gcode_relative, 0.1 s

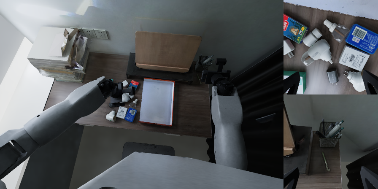R 595 -297 234, 79 -10 -61, -1 -99 15, 89. L 417 215 155, 11 -20 -97, -98 -19 -7, 89. Base. Head 5 69. Camera 155 64 945, 35 4 -94, 10 -99 -1

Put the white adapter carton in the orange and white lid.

T2 G91 G1 X-21.4 Y3.2 Z-10.8 A5.0 B2.1 C-8.2 S89.1
